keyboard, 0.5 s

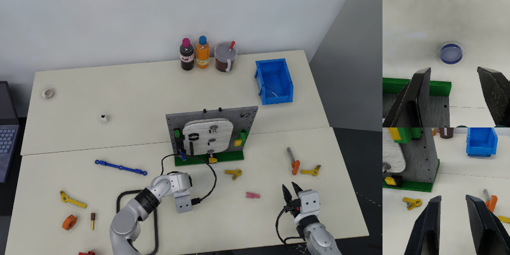R 268 838 215, -23 33 92, 97 1 24, 24. L -63 965 262, -6 96 25, -98 -1 -22, 46. Camera 1017, -2 90 44, 100 2 0

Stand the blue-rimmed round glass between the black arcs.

L> a2 f20 w6 q2
